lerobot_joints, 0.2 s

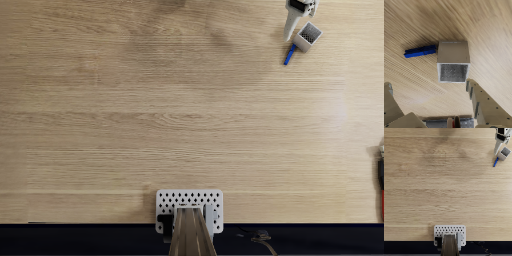R joints -56 10 0 58 -94, 154 218 77, 20 30 -93, -76 65 4, 66. Camera 492 -1 777, -16 1 -99, -3 100 1
{"j1.pos": -55.9, "j2.pos": 10.2, "j3.pos": 0.3, "j4.pos": 58.3, "j5.pos": -93.8, "grip.pos": 57}

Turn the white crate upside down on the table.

{"j1.pos": -56.8, "j2.pos": 10.4, "j3.pos": -0.8, "j4.pos": 59.0, "j5.pos": -94.0, "grip.pos": 57}
